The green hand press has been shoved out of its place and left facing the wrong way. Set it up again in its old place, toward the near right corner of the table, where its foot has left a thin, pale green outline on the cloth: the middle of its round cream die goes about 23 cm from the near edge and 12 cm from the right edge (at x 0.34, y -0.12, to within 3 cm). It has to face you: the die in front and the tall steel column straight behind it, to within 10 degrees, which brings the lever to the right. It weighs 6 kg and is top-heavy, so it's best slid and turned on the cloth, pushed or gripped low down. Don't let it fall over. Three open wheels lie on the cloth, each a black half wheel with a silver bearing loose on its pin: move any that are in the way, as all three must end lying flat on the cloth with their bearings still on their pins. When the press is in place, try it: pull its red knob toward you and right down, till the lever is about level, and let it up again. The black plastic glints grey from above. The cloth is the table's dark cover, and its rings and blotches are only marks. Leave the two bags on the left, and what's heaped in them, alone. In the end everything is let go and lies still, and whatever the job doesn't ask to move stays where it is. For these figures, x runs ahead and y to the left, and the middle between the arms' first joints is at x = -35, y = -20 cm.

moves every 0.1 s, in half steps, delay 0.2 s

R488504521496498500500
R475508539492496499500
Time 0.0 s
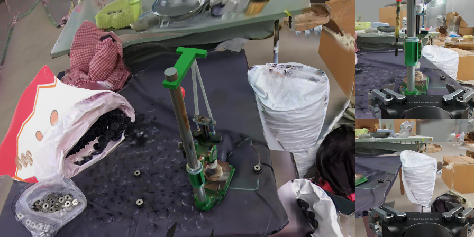C545 R572730345497530595600502502104e569703184 L471720362527521594596499473104e433705202

R458506570488492497491e555550581
R447512588484490496491e566560610
R438508597485488494487
R438512597482490496492
R440510600482490496489e594526662
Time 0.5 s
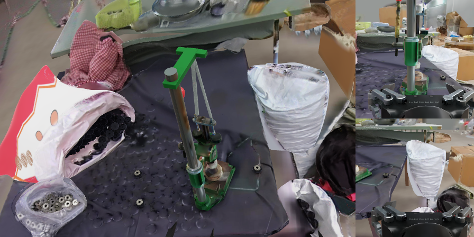C545 R563734359493541591600500507095e579712201 L471720362527521594596499473104e433705202

R440510602484490496493e681476694
R448516599483488490489
R444516598483488490492
R444514600483490492489e556436690
R450516601483490492493e531426679
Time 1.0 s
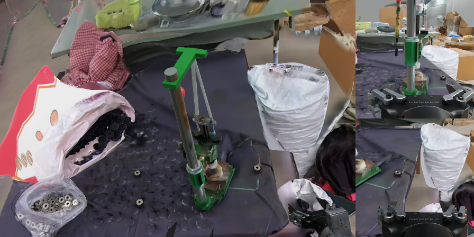C545 R547738382486556582599501516080e602712243 L471720362527521594596499473104e433705202

R456514604483490492490
R456514602483492492492
R450514601483492492489e471412648
R454516601483492492492e459402640
R470510585487494492492
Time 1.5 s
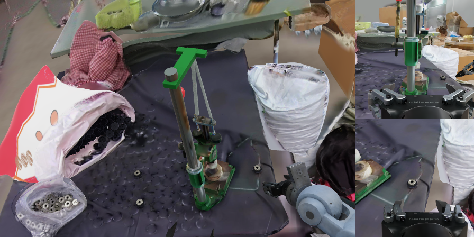C545 R531743405481570569597501525066e606696284 L471720362527521594596499473104e433705202

R482508566491496495495
R494508534494498497500
R502502514e496478518
R502502502e501488506
R504500502
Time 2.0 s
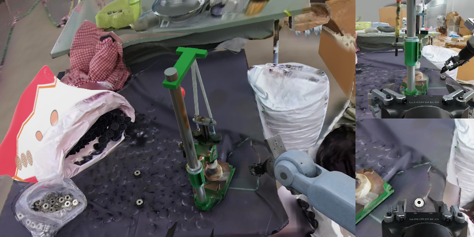C545 R524745421480577561595501530057e597682305 L471720362527521594596499473104e433705202

R506500503
R506500503
hold
hold
hold
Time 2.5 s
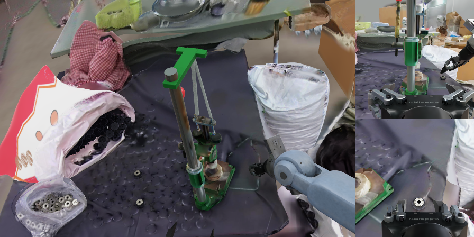C545 R524745421481577561595500530057e597680306 L471720362527521594596499473104e433705202

hold
R497518506
R495538509
R493542507498500500495
R494538503498500500495e492478517
R496530504500500500495e498470520
R499524506
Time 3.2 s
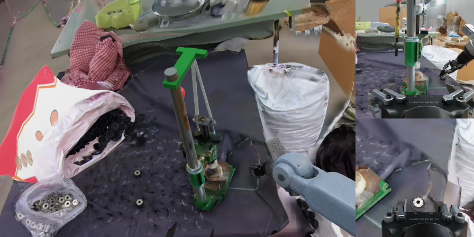C545 R523751423481577561596501530054e596681307 L471720362527521594596499473104e433705202

R498514504500500500463
R494506499498500500464
R494502497498498500474e499492506
R494502497500498500485
R496502498500500500485
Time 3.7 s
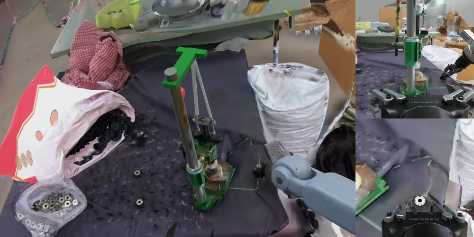C545 R524755424481577561596500529031e595677309 L471720362527521594596499473104e433705202

R498502498500500500485
R496502498
R494502497
R496502498
hold
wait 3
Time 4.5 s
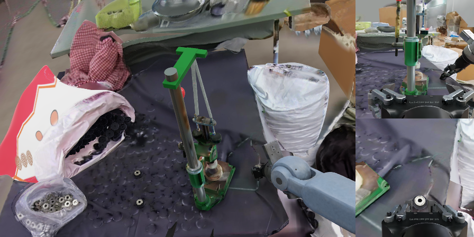C545 R523755424481576562595500530031e596676309 L471720362527521594596499473104e433705202

R499478494
R499456490
R501456460
R500468430e557478478
R494490397e562482469
R491490392
R489490390
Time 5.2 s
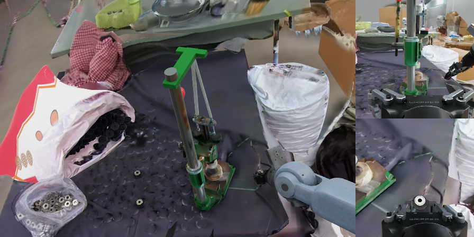C545 R524750412482577561596500529031e603675305 L471720362527521594596499473104e433705202

R489498384
R491500402
R491500418e529494477
R496510451e517490490
R501516476
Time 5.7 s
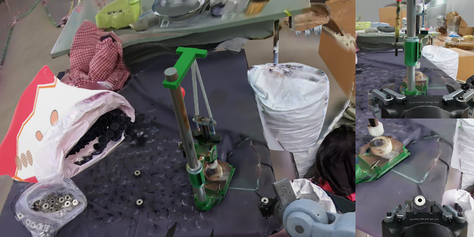C545 R523750386481577561596500529031e614676296 L471720362527521594596499473104e433705202

R504520496
R502528500
R504520502500500500520
R502504504500500500520
R504500502500502500516
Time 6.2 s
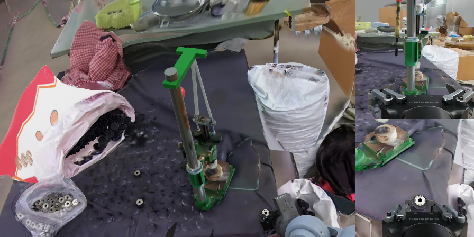C545 R522755381480577561595500530033e616676294 L471720362527521594596499473104e433705202

R505500505500502500505
R504500504
R504498504
R502498504
R502466504502498500500
R499434506
R480426534513478510500
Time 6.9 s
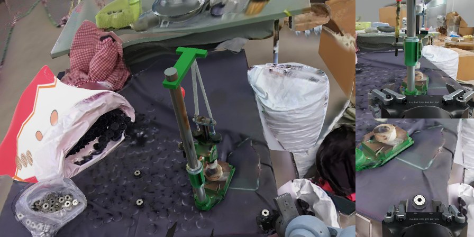C545 R522755381480577561595501530050e616676294 L471720362527521594596499473104e433705202

R459442558520460516500
R470472571522456517500e515460508
R464480580524454519500e498472520
R468486583522454517500
R466486587522454517500
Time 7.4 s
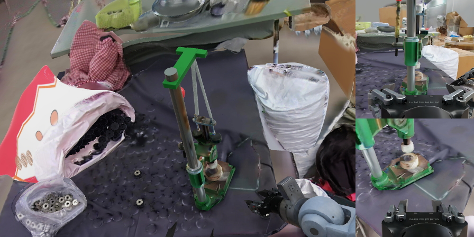C545 R512741391452564561582506558050e618669296 L471720362527521594596499473104e433705202

R466486585524454517500
R474492584524454517500
R471506573519468512534e410534550
R470516567513482508534e402538543
R482516534505492505525
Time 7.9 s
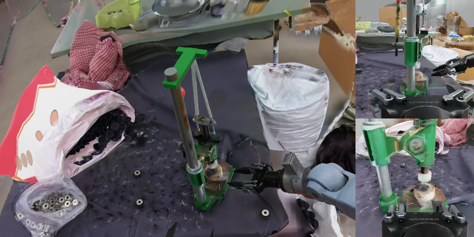C545 R499737408419541542547503588054e607669306 L471720362527521594596499473104e433705202

R504510519502500500508
R511502507
hold
hold
hold
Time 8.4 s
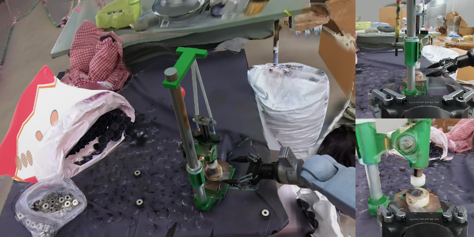C545 R496739414416537539542500591084e595674311 L471720362527521594596499473104e433706204

R492502503 L501512522498496500492
R483506506 L505524543496492502492
R473512511 L510538570494488501484e491548579
R470514513 L512546586492484501484e488552599
R472514513498500498494 L516550590490486503484
R472514513498500498494 L518548591490486503484
R472514515500500500493 L512540584494488501484e511534596
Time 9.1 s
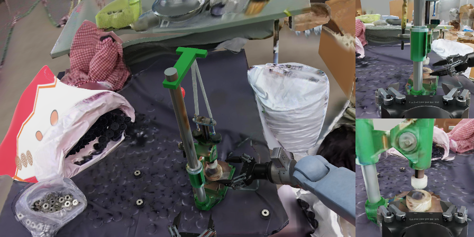C545 R490741416416537539542500591083e589675313 L472729376517527595599499483085e433714218

R472516515 L513532574496492500484e487522591
R478516514 L508528565498496504484
R480512512 L509524559498496502484
R489506507500500500492 L504516535498498500484
R498502504500500500492 L503506512498500500484e483500522
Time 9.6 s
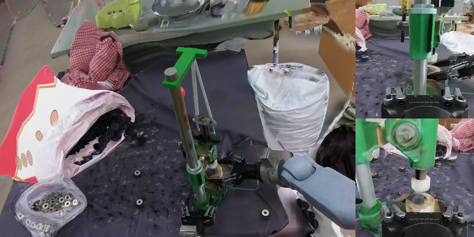C545 R483744419416537538541500591076e580677315 L474737395508532594600500491059e436722238

R502500502500502500484 L500502500498500500484e479496512
R500500500500500500484 L502500500500500502484
R498500500500500500484 L504500500500500500484
R500500502500500500484 L502500500500500500485
R500500502500500500492 L500500500500500500490
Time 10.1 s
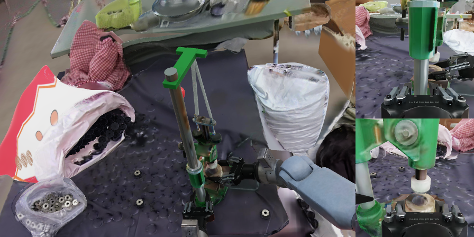C545 R482745419416537538541500591059e578677315 L474738398507533594600500492033e435722243

R500500502500500500492 L502500500500500500493
R500500502500502500492 L502500500500500500493
L502500500500500500493
hold
hold
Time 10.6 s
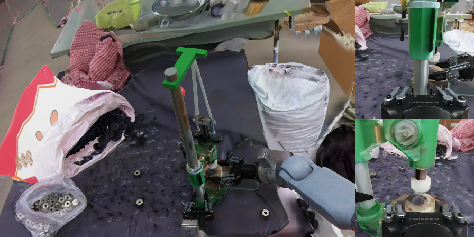C545 R482745419416537538541500591059e578677315 L474738398507533594600500493027e436722243

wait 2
R512504503500502498490 L492498503500498502490
R523510507 L481494506502496502490
R531512508498506496490 L477492507e462492516
R539516509498510496490 L471492511504500504490e450488518
R539514507498516496490 L470490513504504504490
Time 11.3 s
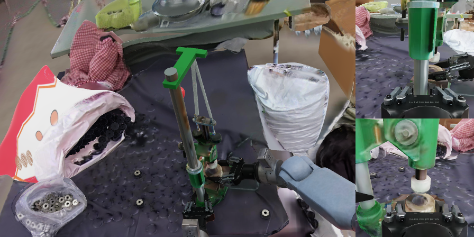C545 R482745419416537539542500591059e579678315 L474738398507533594600500493028e434722244

R540514505498520496490 L470490513504506502490
R538514502498524496490 L468490514502510502490e446482514
R538514500498526496490 L466490516502514504490e440478517
R536514498498528498490 L465490520504514504490
R537514496498528498490 L465490522504512502490
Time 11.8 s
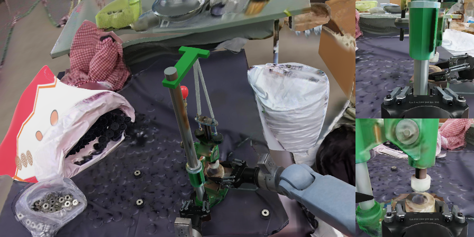C545 R485745419422538550554500584059e587679312 L474738399518533593598499481028e423719247

R535512496498528498490 L465488524504512502490
R533512494498528498490e528526469 L463488526504514504490
R531512492498526498490e522528470 L464488528504514504490
R529512491498526498490 L464488530504512502490
R527512491498526498490 L464486534506512503490
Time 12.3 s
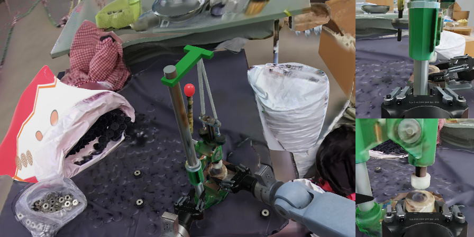C545 R489745418436538566572500570059e594683306 L475738400535533588593499463028e412714251

R525512491498526498490 L466486536506512503490
R525510489498526498490 L468486536504510502490
R523510489498526500490 L469486539504510502490
R521510488498526500490 L471486541506512503490
R520510488498524500490 L471486543506512503490
